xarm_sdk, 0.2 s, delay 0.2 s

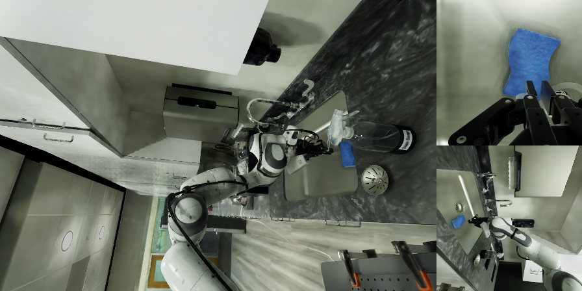R 602 75 -43, -1 -1 -100, 11 99 -1, 15. Camera 130 -600 555, 54 83 -14, 2 -18 -98
arm.set_servo_cartesian([601.7, 74.6, -42.9, -179.5, -0.5, 173.8])
arm.set_gripper_position(143)

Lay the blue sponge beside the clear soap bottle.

arm.set_servo_cartesian([604.5, 73.2, -91.7, -179.8, 0.0, 175.8])
arm.set_gripper_position(712)
